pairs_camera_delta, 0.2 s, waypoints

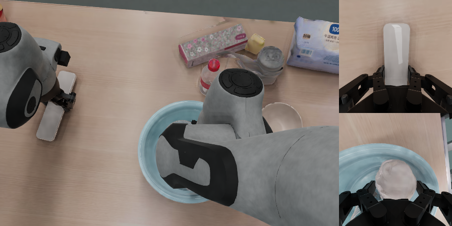R 73 129 830, -11 54 83, -40 74 -54, 85. L -285 -23 918, 0 32 95, 97 23 -7, 43. Camera 883, 0 -31 -95

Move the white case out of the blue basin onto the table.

R: position x=+0 y=+0 z=+0 rotation rx=+0.0 ry=+0.0 rz=+0.0 | L: position x=+1 y=-1 z=+1 rotation rx=+0.6 ry=+0.1 rz=-0.1 grip=-40
